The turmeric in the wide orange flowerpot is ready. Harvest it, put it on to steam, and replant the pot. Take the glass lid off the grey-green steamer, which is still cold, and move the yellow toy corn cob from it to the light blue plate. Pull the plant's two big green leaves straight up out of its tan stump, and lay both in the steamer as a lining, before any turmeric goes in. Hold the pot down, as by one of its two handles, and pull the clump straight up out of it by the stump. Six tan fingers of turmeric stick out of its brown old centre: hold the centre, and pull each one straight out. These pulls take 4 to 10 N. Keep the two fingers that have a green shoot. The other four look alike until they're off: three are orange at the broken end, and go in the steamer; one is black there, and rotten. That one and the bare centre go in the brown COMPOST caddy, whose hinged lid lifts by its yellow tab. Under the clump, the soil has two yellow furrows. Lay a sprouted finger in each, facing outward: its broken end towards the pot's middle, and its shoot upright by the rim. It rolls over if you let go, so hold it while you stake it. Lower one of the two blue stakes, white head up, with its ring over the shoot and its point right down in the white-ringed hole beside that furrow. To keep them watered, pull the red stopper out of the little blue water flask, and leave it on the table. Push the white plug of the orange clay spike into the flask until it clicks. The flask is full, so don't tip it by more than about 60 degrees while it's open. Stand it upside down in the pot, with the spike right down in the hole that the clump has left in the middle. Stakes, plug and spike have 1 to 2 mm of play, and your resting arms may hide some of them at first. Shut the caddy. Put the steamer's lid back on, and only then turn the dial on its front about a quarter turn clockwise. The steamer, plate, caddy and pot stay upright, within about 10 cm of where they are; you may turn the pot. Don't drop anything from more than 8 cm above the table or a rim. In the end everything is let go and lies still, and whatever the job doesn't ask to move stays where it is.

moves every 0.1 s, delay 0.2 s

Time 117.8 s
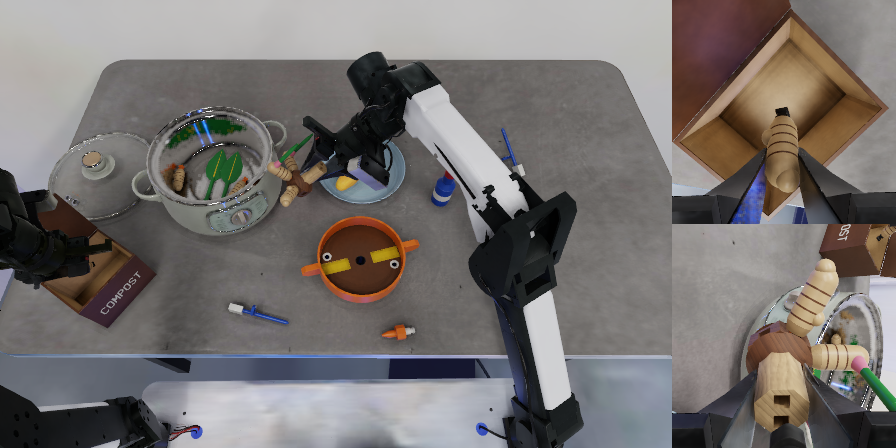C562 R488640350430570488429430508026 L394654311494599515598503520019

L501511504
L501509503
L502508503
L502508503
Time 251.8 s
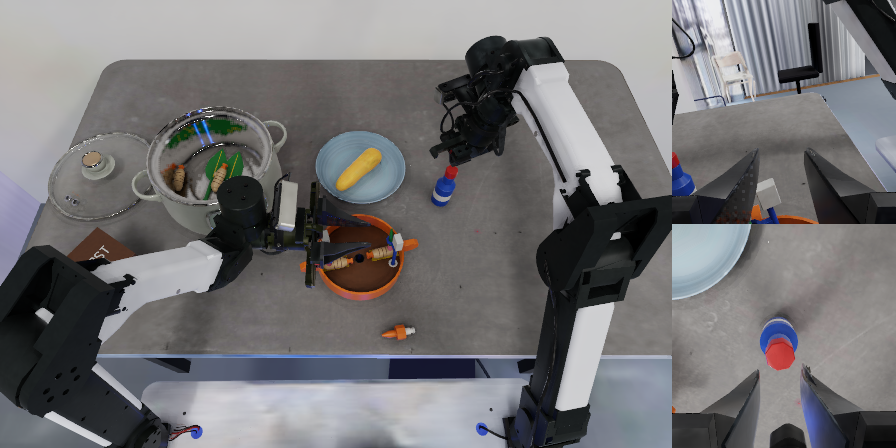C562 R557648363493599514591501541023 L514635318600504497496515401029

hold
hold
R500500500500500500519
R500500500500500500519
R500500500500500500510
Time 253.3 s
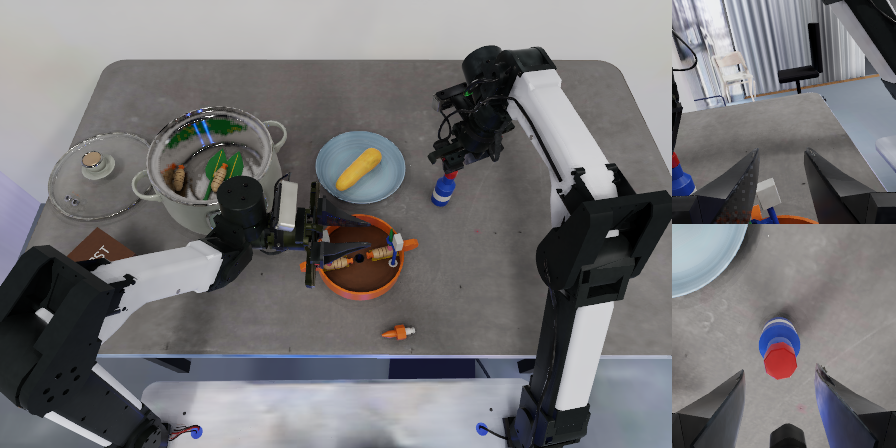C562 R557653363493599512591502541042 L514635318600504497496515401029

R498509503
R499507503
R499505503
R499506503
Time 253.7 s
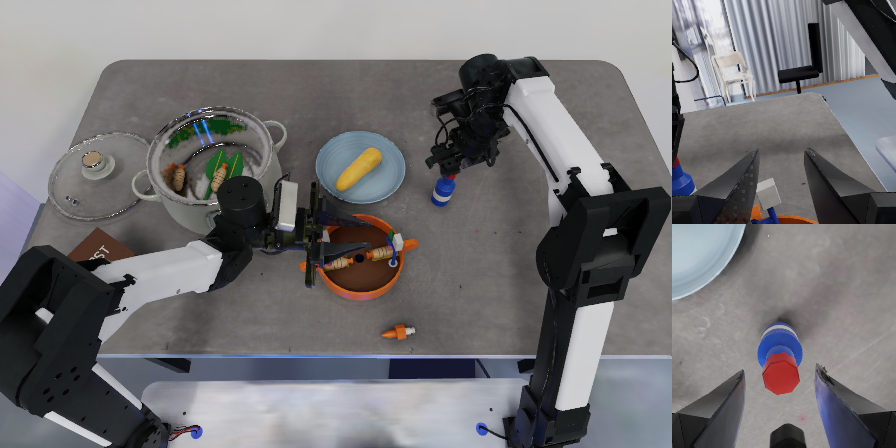C562 R557656364492599512591502541042 L514635318600504497496515401029

R499505503
R499502502
hold
hold
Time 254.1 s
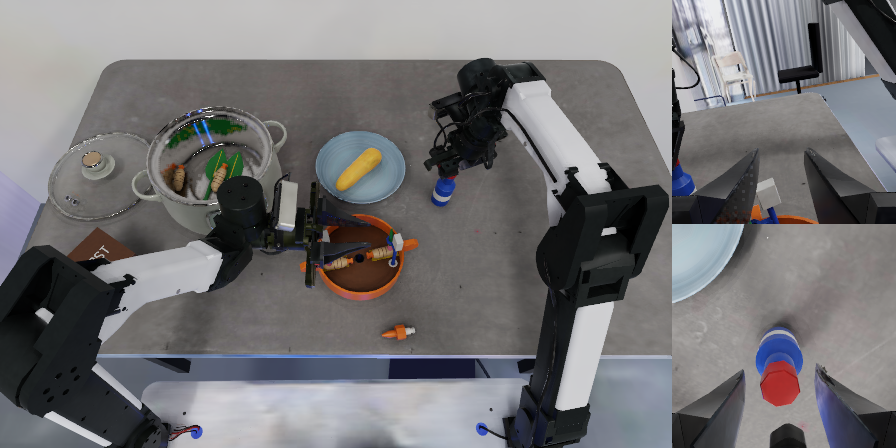C562 R557659364492599513591502541042 L514635318600504497496515401029

hold
R499501500501501500460 L500500500500500500530
R499500500501500500460 L500500500500500500530
R500499501501500500473 L500500500500500500518
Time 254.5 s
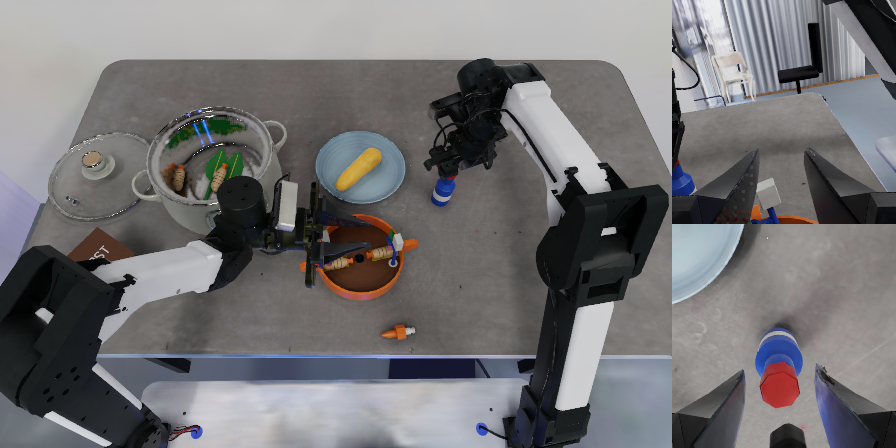C562 R556659364492599513591502541034 L514635318600504497496515401035

R499499501501500500479
R499499500501500500479
R500499500501500500479
hold
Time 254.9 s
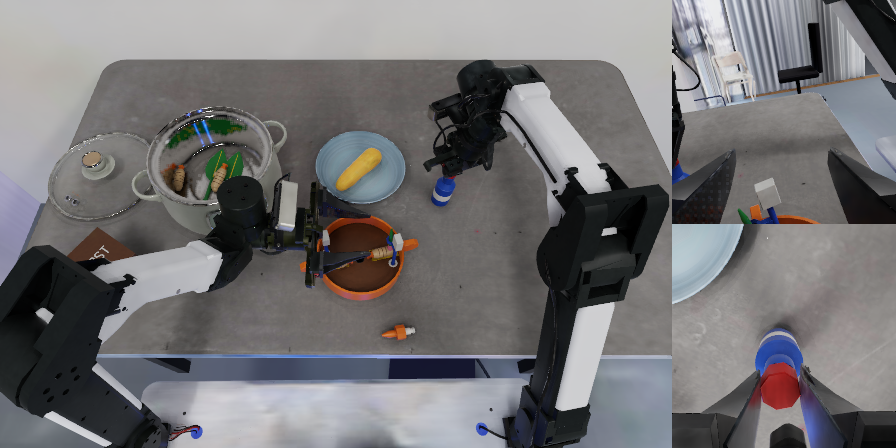C562 R556659364492599514591502541022 L514635318600504497496515401058

R500495501
R500491500
R499481497
R498476492499499501490 L500501500
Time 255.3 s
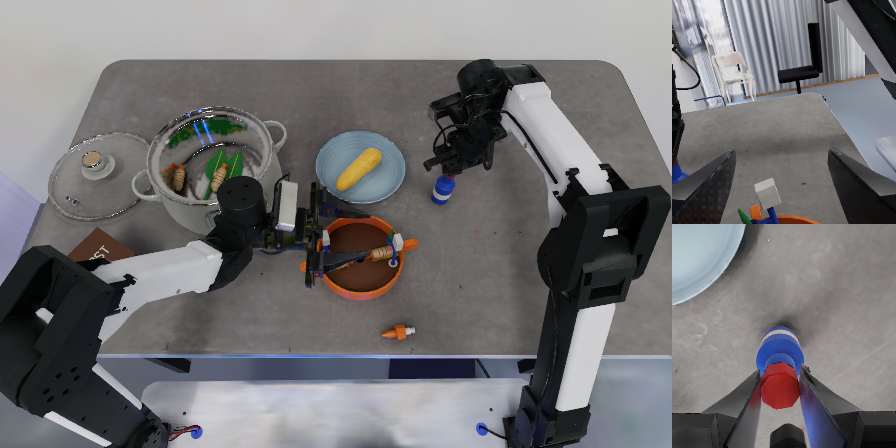C562 R556658365492599515591501541022 L514635318600504497496515401058

R493471485501498504490 L500501500500499500500
R489470478502497506490
R489476480501497506490
R487481478501496507490
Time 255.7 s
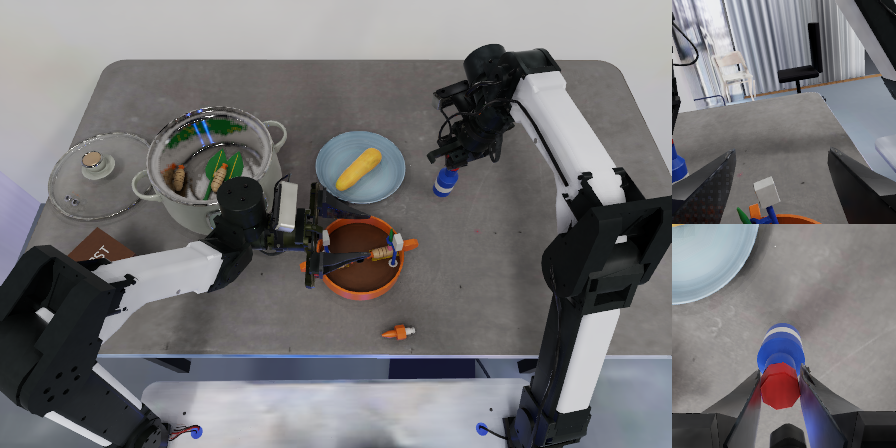C562 R555649362489598517591503542022 L514635318600504497496515401058

R486482473502496508490
R482478471504495509490
R487484483504496507490
R487486483503496507490
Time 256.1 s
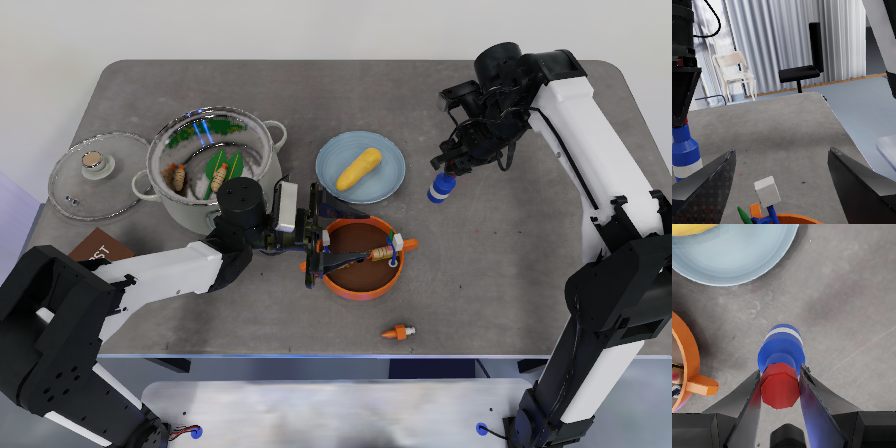C562 R551640352480596518589510546022 L514635318600504497497515401058

R486484478503495508490
R482477472504494510490
R486483481503496507490
R487485481503496507490
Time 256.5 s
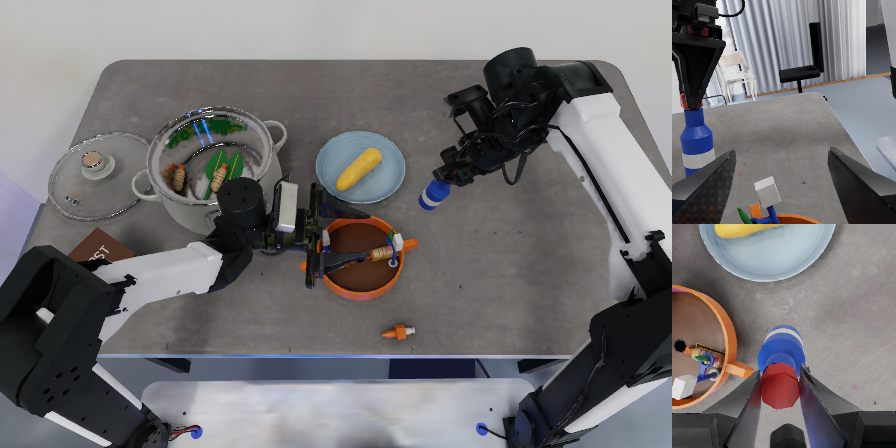C562 R546634344471593521585516550022 L514635318600504497497515401058

R486484476503496508490
R482478471504495510490
R486484482504496508490
R487488482503496508490
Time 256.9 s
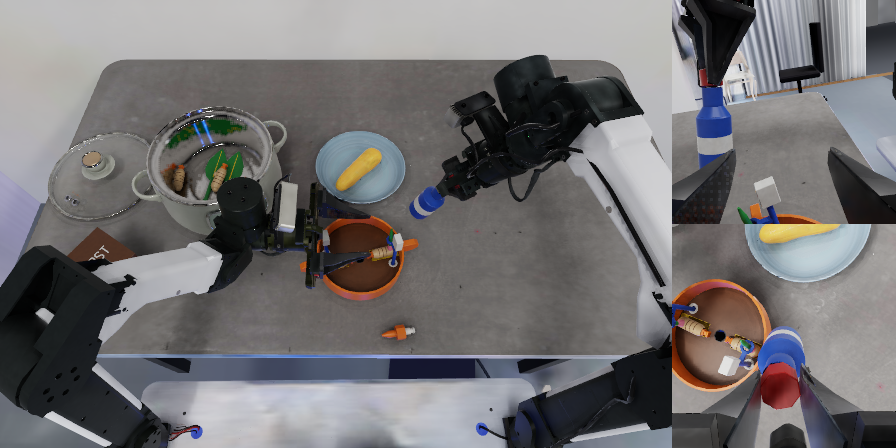C562 R542629336463590523582520554022 L514635318600504497497515401058

R487489480504496509490
R485487477504495510490
R488489484503497508490
R490494487502497506490
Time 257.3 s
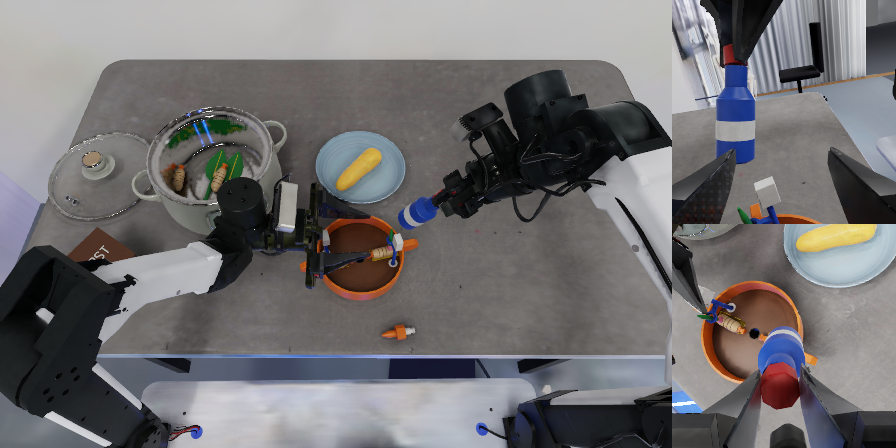C562 R538623327454585524577525559022 L514635318600504497497515401058

R491497489503497506490
R492497489503497506490
R493496492502498505490
R493496493502498505490
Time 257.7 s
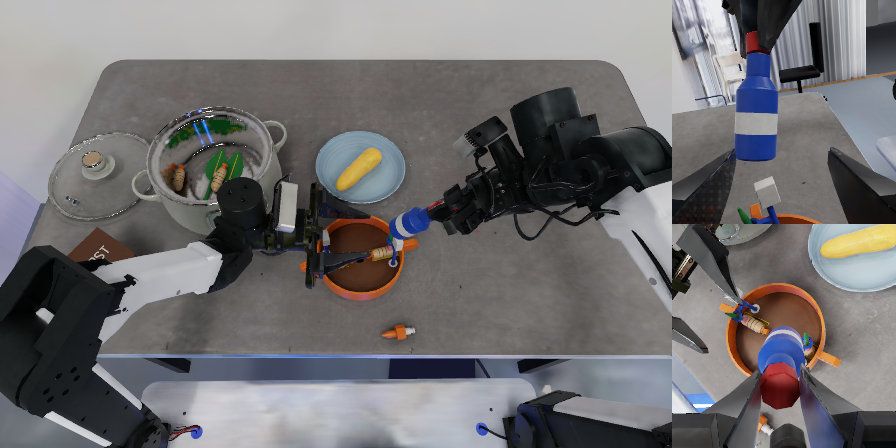C562 R535621321446580525572529563022 L514635318600504497497515401058

R494497495502498504490
R495497494502498504490
R495498494502498504490
R494498494502498504490
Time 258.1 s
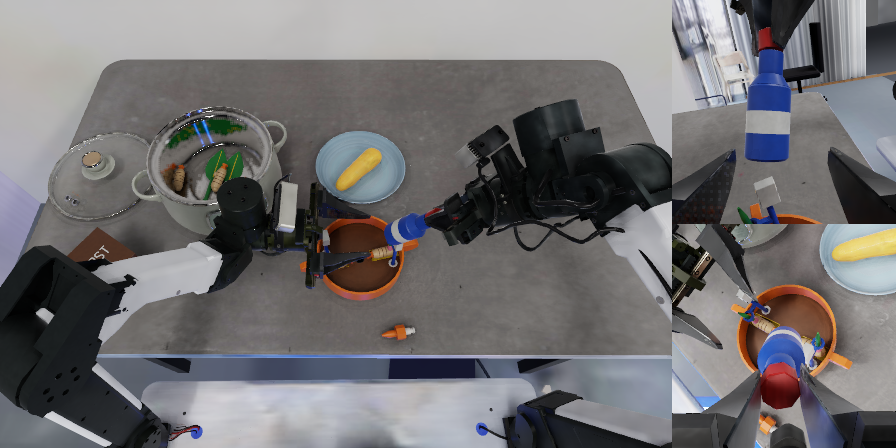C562 R533621318443578525570530565022 L514635318600504497497515401058

R495497497502498503490
R496497499501499503490
R497497500
R498497500
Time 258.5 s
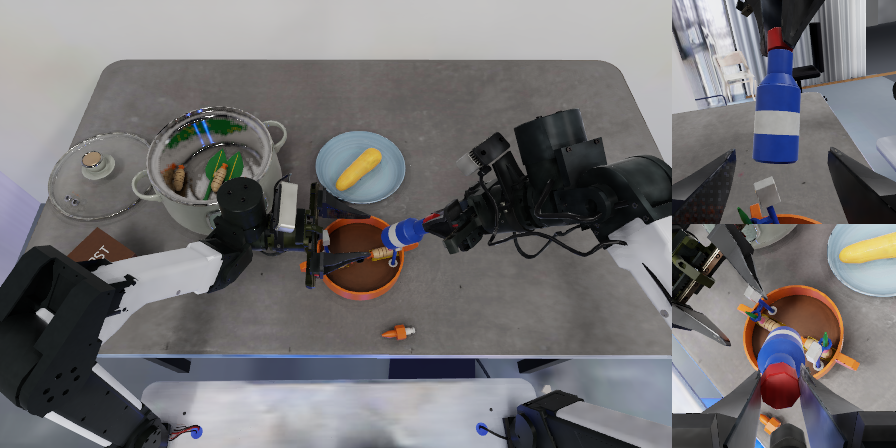C562 R533621316441577526569531566022 L514635318600504497497515401058

R498497500
R498497500
R499498501
hold
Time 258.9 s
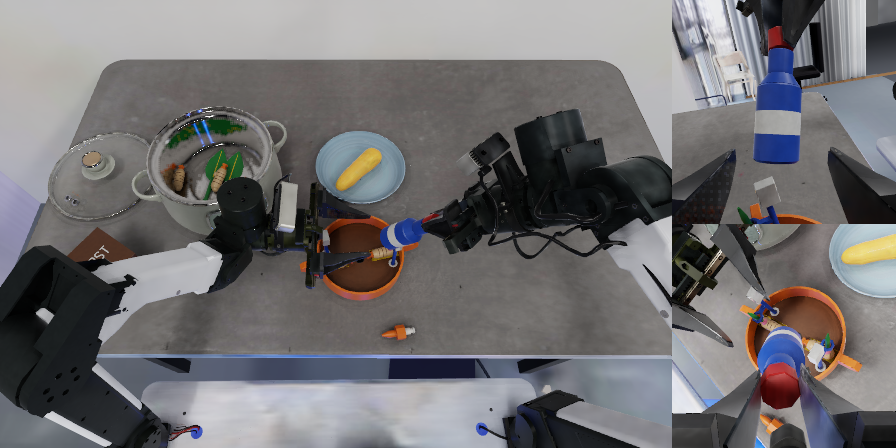C562 R532621316440576525568532566022 L514635318600504497497515401058

hold
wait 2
L503500500
L507500500501500499500
L515500500502500498500
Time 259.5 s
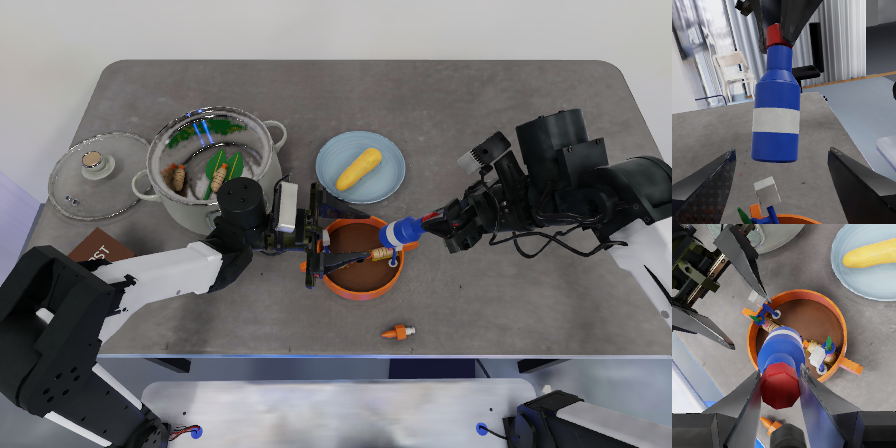C562 R532621316439575526568532566022 L514635318600504497497515401058

L520500501502500498500
L516499502
L513500503502500499500
L512501502
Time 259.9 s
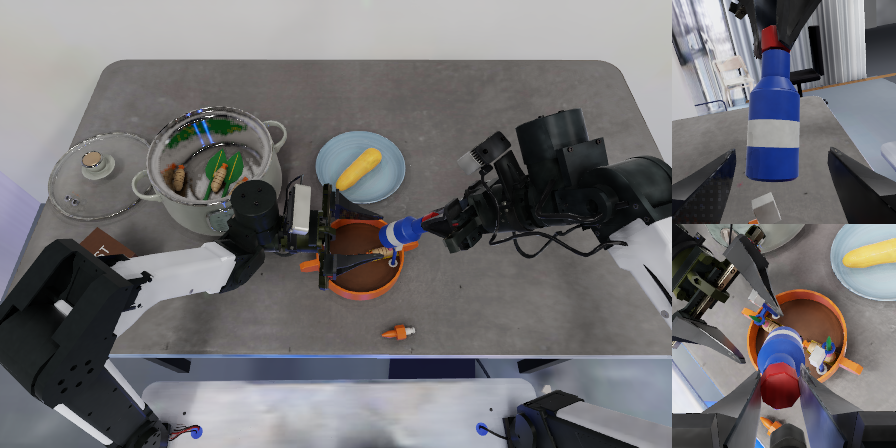C562 R532621316439575526568532566022 L519635317600502497497517401058

L511501501
L509500501502500499500
L508501502
L508501502
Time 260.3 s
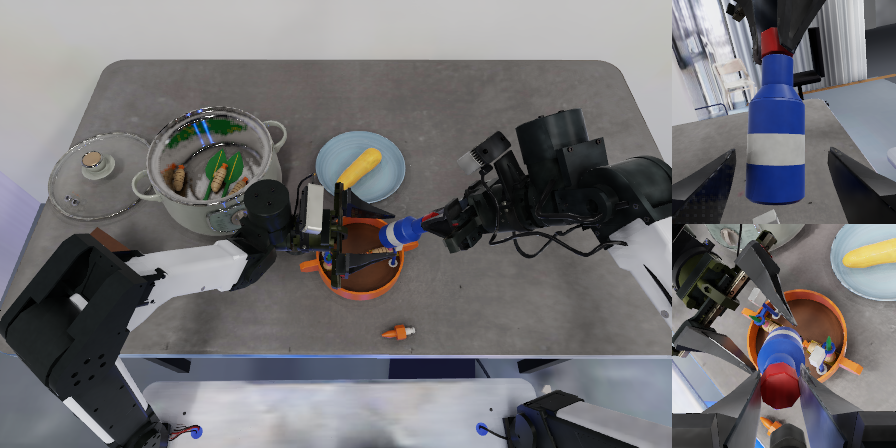C562 R532621316439575526568532566022 L523635318600501497496518402058

L508501502502500499500
L507502501
L504501501
L502500501
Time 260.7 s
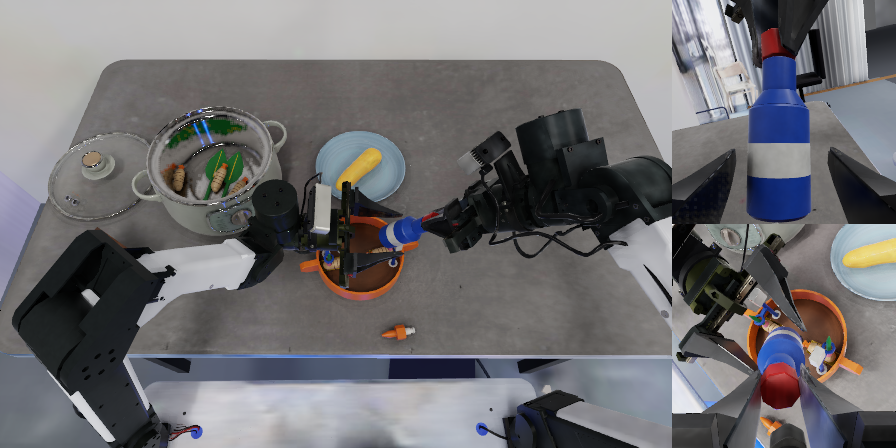C562 R532621316439575526568532566022 L527635318600500496496520402058

L501501502
hold
hold
hold
hold
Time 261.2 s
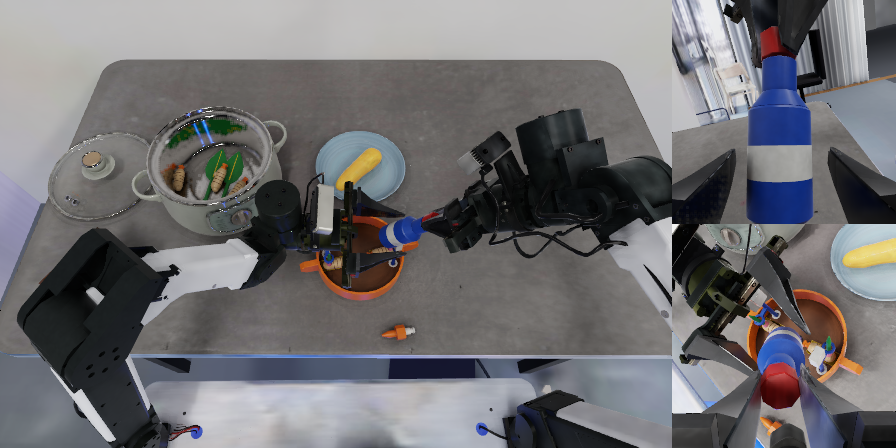C562 R532621316439575526568532566022 L527635318600500496496520402058

hold
L500500500500500500460
L500500500500500500460
L500500500500500500460
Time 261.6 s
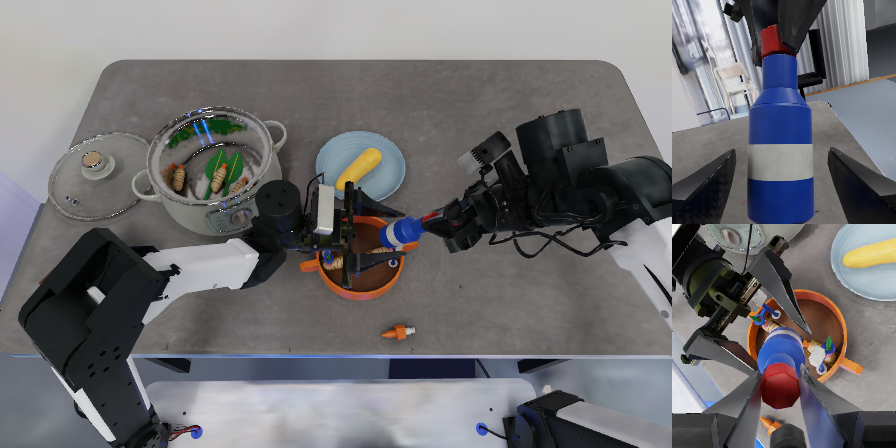C562 R532621316439575526568532566022 L527635318600500496496521402052

L500500500500500500463
L500500500500500500463
L500500500500500500463
R500498499501500499490
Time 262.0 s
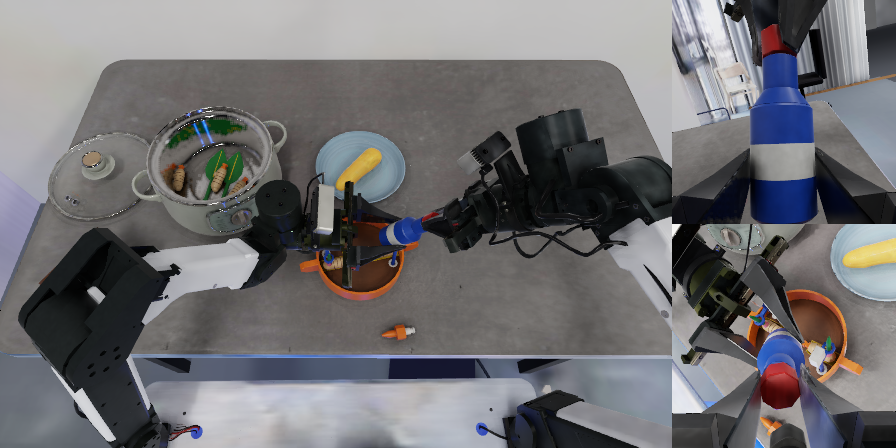C562 R532621316439575526568532566022 L527635318600500497497521402038

R500495498
R499490496504501498490
R499485495505501498490
R500481494506501499490 L500503500
R499480494506501499490 L499505501498499502490
R497482494505500500490 L500504501
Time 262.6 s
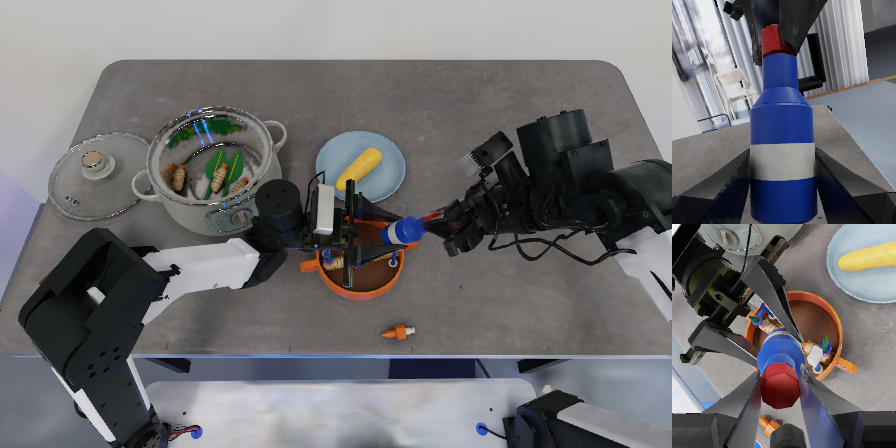C562 R532618315442576530570527566022 L528634318600499496496523403038

R499491497
R503496498 L500495499
R503496497500502498490 L500495499
R504494496501502498490 L500495499
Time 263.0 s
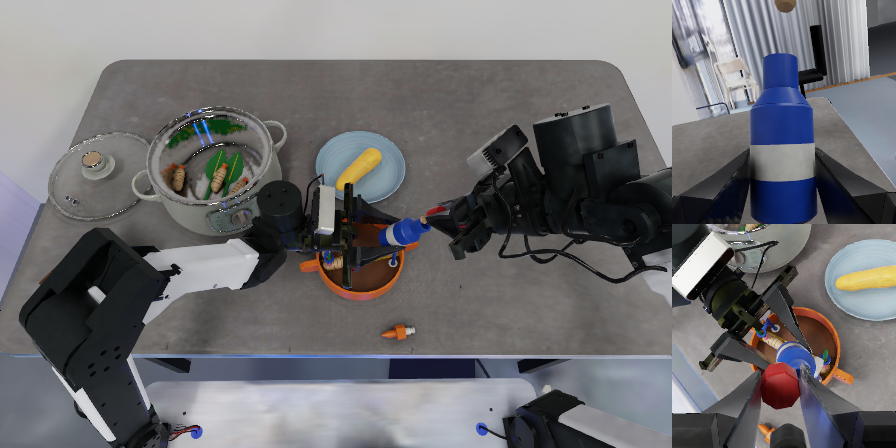C562 R531611314441573534569524569022 L527636319600502497497519402038

R504495497501502497490 L500497499
R504496498501502497490 L500497499
R505497498 L500498499
R504499498
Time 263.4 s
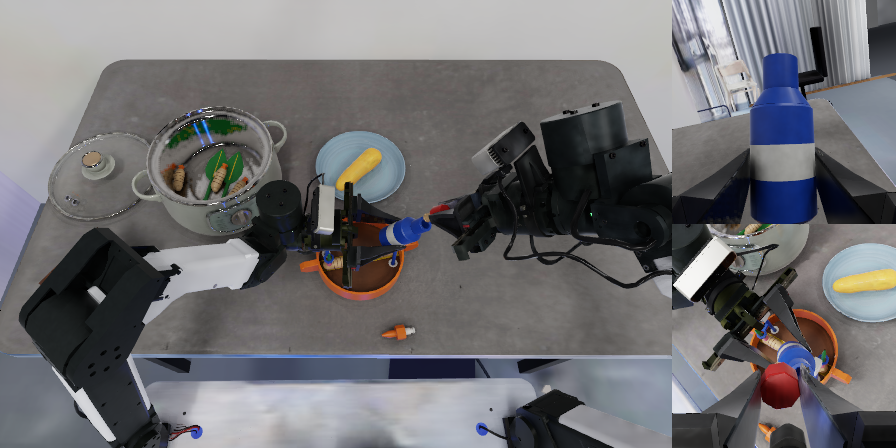C562 R532609313441572536570522568022 L527636318600501497497520402038

R504501499
R503502499
R503502499
R503502500
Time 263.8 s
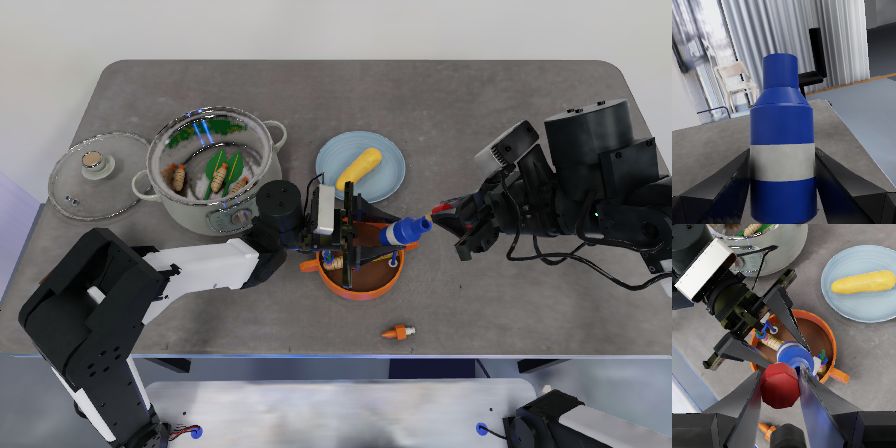C562 R532608313442572537570522568022 L527635318600501497497521402038

R503502500
R502501500
hold
hold
hold
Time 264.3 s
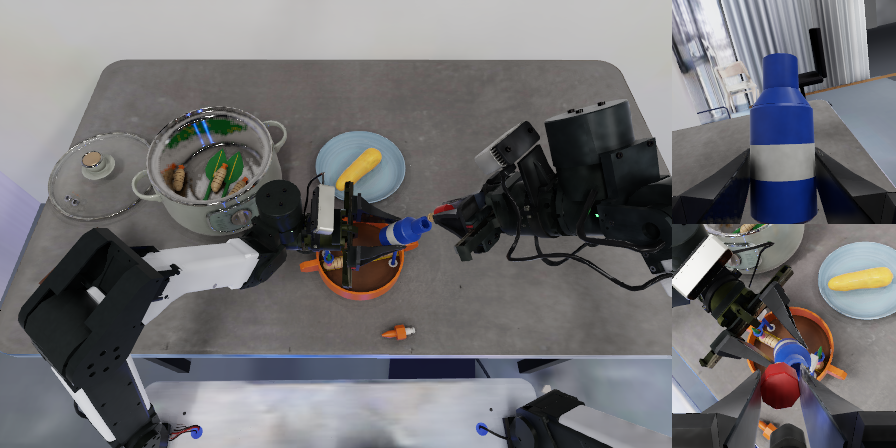C562 R533608312443573537571521567022 L527635318600500497497521402038

hold
R503503499499498499490 L498498500499498499490
R506505497499497497490 L497496500498497498490
R511510495497494494490 L493493500496493495490
R515514494497491492490 L490491501495489494490
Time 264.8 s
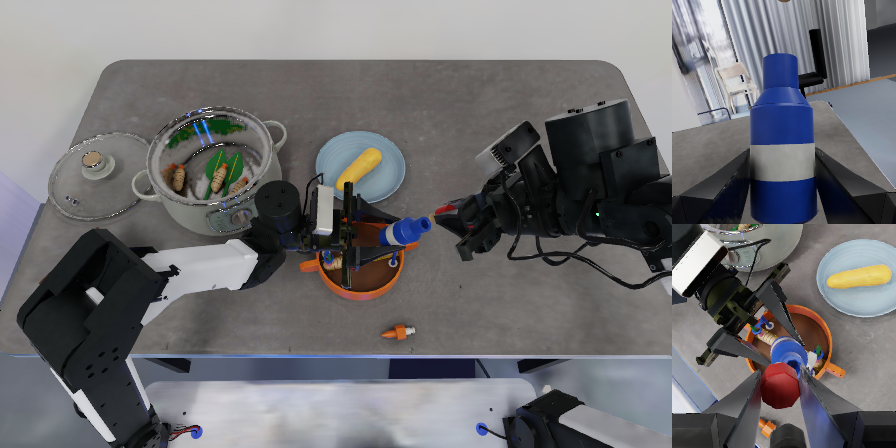C562 R534609312444574536571521567022 L527635318600500497497521402038

R517522493496490491490 L486487501494485491490
R517526492496489490490 L484484502493483490490
R513531493496489491490 L483483503492483489490
R511534494497490492490 L483482503492482489490
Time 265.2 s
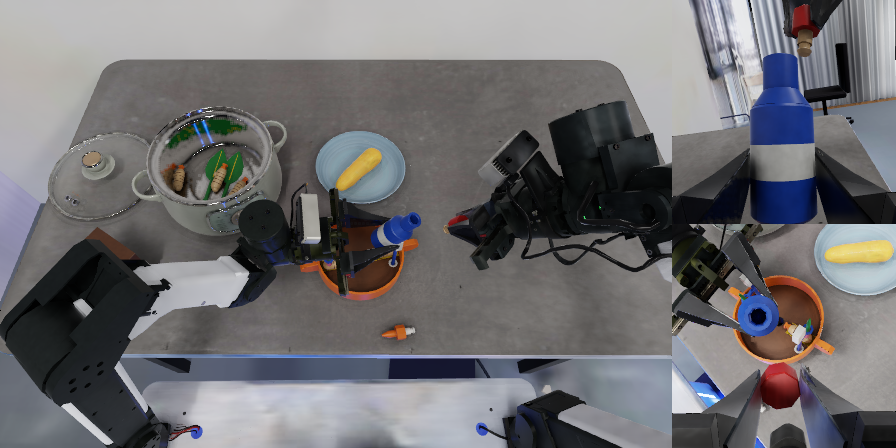C562 R540615311449581529567516573022 L523631317599492511512515402038

R510535496497491492490 L482483503492482489490
R510534499498492492490 L482483503492482489490
R509533500499492492490 L481484503492482488490
R509534500498492492490 L481485503492482488490
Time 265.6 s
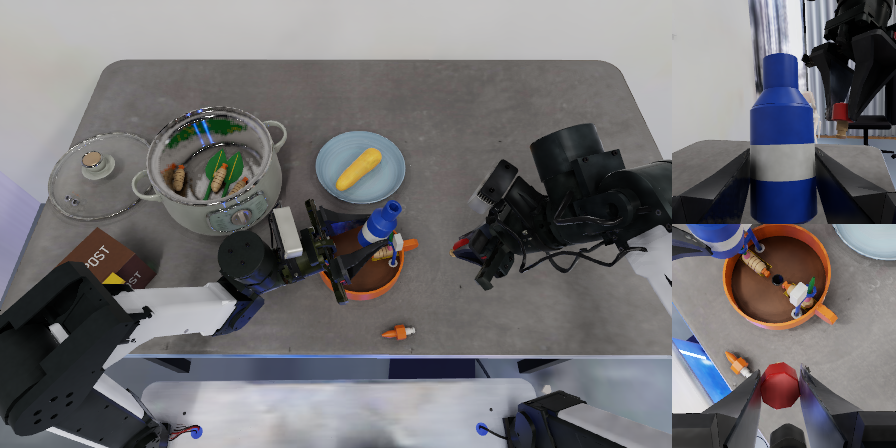C562 R543626309455587519560514578022 L518626316594482529531505405038

R509534499498492493490 L480484503492482489490
R509534499498492493490 L480484503492482489490
R509534499498492493490 L479486503491482489490
R509534500498492493490 L479488503491482489490
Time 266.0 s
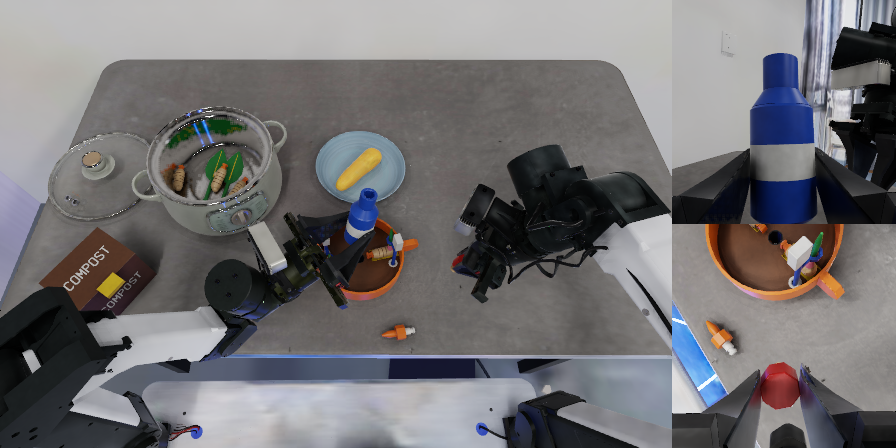C562 R547641308464593511553511584022 L510618316580472552552490415038

R510534499498492492490 L479487502491482489490
R510534499498492492490 L479488502491482490490
R509534499498492493490 L479488502491482490490
R508534499498492493490 L480491502491482491490
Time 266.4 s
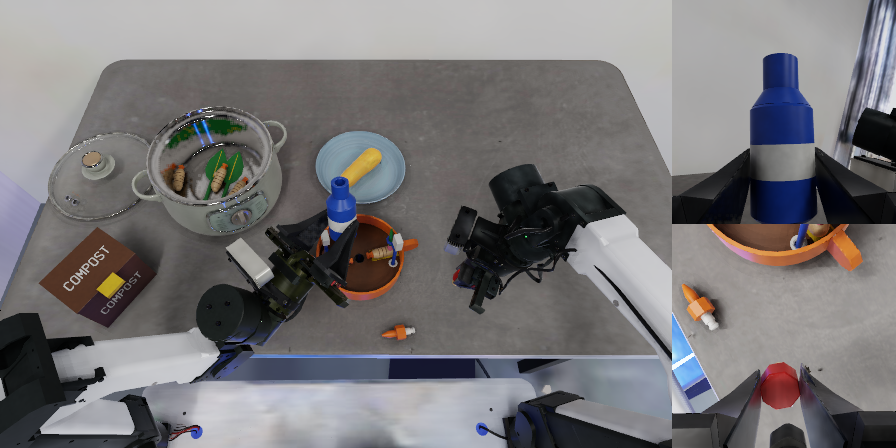C562 R551655307473596504546509588022 L503612315562467571566474430038

R505521499499495496490 L487495502494488495490
R503518499499496498490 L488496502495489496490
R502520499499497498490 L489495501495489496490
R503522498498497498490 L488494501495489495490
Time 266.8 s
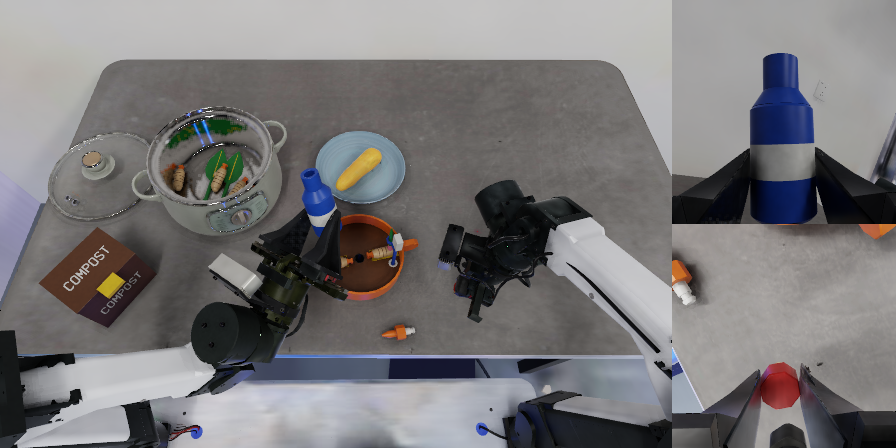C562 R553665307481598501540507591022 L497608315545467583574461445038

R501513499 L491497501497493497490
R500510499 L493499501497494498490
R500511498500499500490 L494498500497494498490
R501512497 L494497500497494498490
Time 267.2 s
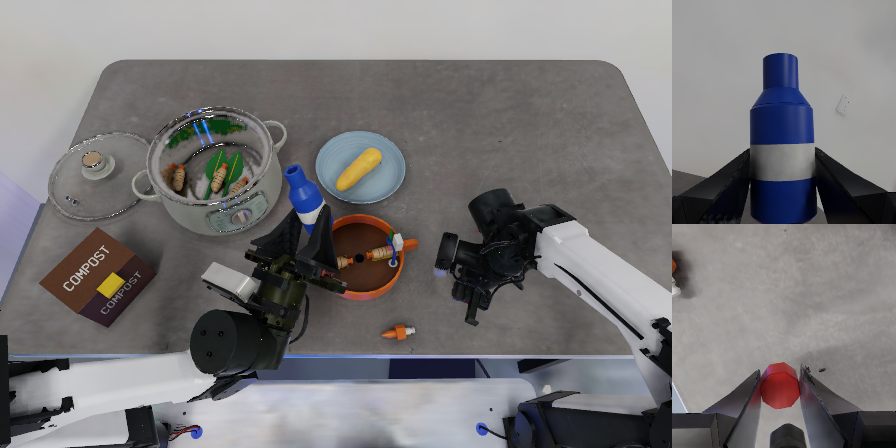C562 R554671307483598499537507592022 L494605315533469589577454455038

R501510498 L494498500498495499490
R500509499499499500490 L495498500498496499490
R500506498 L497499501499497500490
R500506498 L497499501499497500490
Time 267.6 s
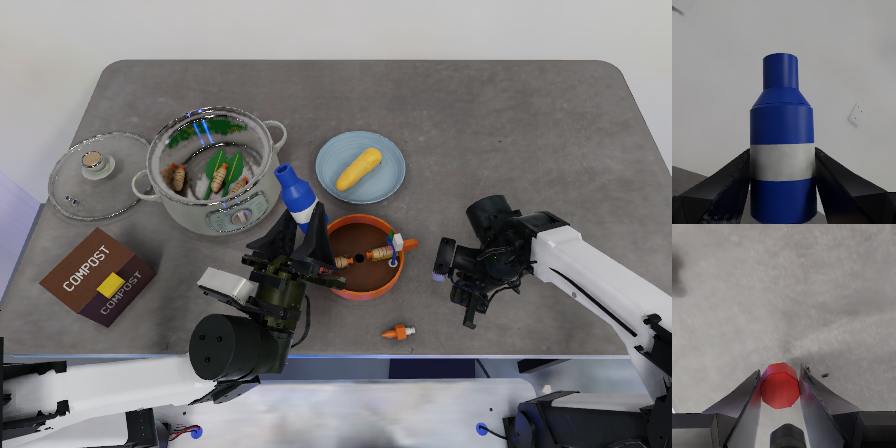C562 R554675307483599500537507593022 L492604314527470592577450461038

R500508497 L497500500498496500490
R500507498 L498500500498497500490
R500504498
R500502498 L500502501
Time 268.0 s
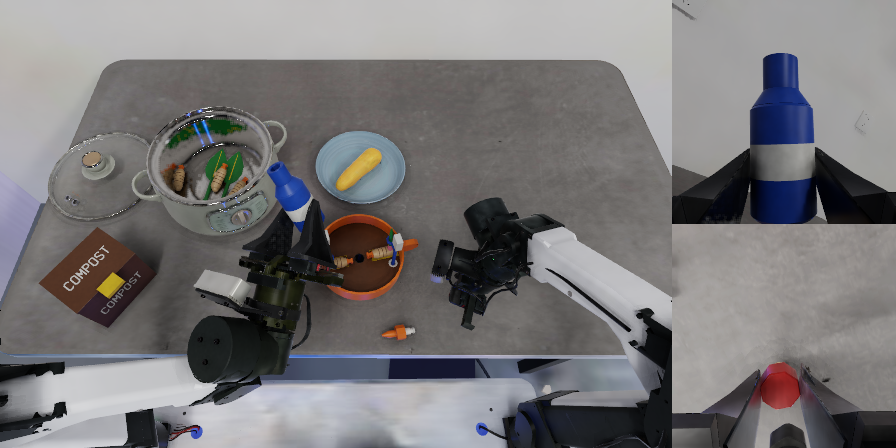C562 R554677307483599499537507593022 L490603314523471593577448465038

R500502497 L501502500
R500502497 L501502500
R500502497 L501502501
R500501498
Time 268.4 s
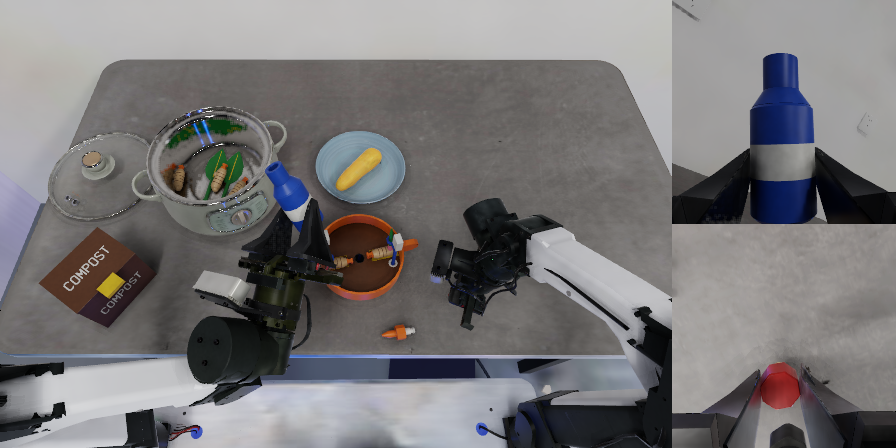C562 R554677307483599500537507593022 L490603314522471593578447465038

hold
hold
hold
hold
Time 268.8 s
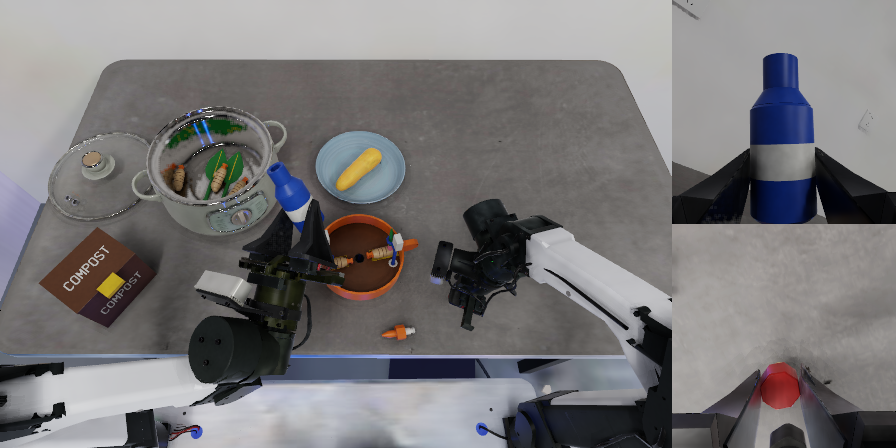C562 R554678307483599499536507593022 L490603314522472593578448466038

hold
R500500499499500500521
R500500499500500500521
R500500500500500500516
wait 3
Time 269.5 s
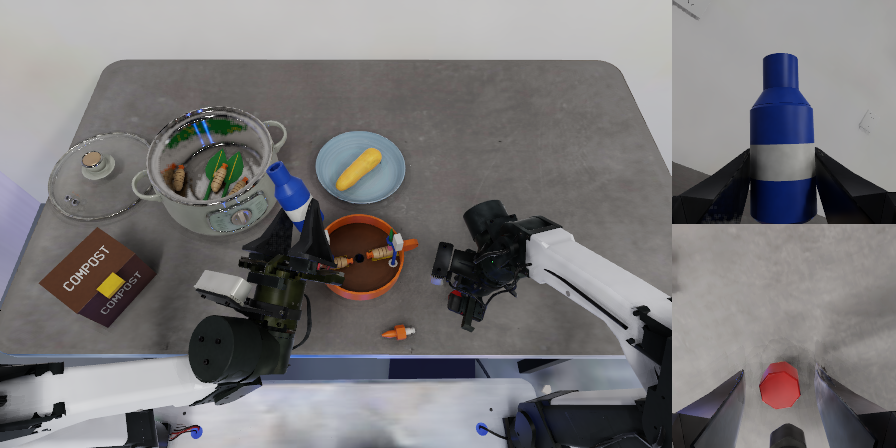C562 R554678306483599498536508593042 L490603314522472593578448466038

hold
R500495500
R499491500
R496482499500498500500
R493475497500496500500
R487470493501492500500
